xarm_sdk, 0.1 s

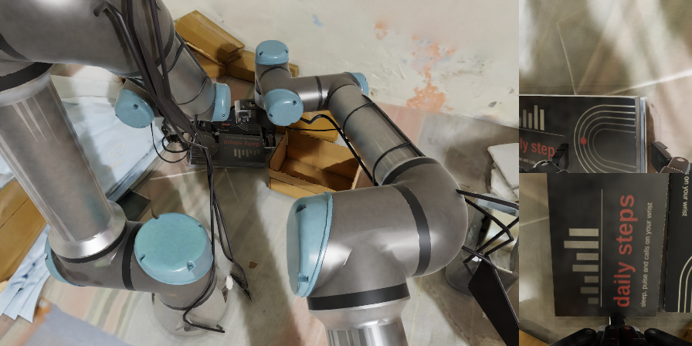R 428 493 16, 6 7 -100, 66 75 9, 1. L 285 610 49, 26 -12 -96, -70 65 -27, 87. Camera -117 -1 702, 49 47 -73, 69 -72 0
right.set_servo_cartesian([427.7, 492.8, 16.4, 174.9, -0.1, 138.5])
right.set_gripper_position(7)
left.set_servo_cartesian([285.2, 609.9, 48.6, -164.1, 4.9, -131.5])
left.set_gripper_position(847)

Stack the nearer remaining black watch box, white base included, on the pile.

right.set_gripper_position(0)
left.set_servo_cartesian([290.4, 605.9, 39.2, -163.9, 4.9, -131.5])
left.set_gripper_position(846)
